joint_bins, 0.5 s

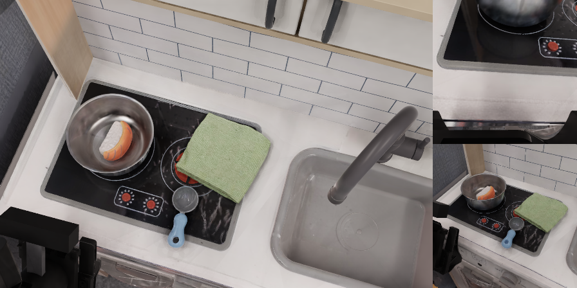R joints 35 104 11 43 27 22, 237 91 4, 73 -4 -69, 2 -100 8, 52. Camera 177 -136 812, 34 10 -93, 28 -96 0

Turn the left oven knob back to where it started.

150 123 137 104 146 148 177
